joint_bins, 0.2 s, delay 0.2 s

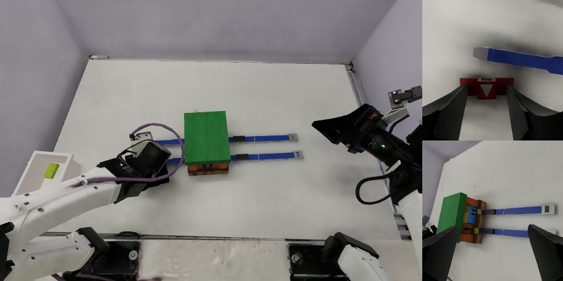R joints -24 58 38 -7 -50 21, 300 -287 215, 83 47 -29, 19 -73 -65, 91. L joints -38 79 34 -24 -25 -46, 228 195 21, 51 14 -85, 25 -97 -1, 49. Camera 9 3 706, 45 1 -89, 2 -100 -1

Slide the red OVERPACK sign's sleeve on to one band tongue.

128 128 128 128 128 128 255 128 128 128 128 128 128 40
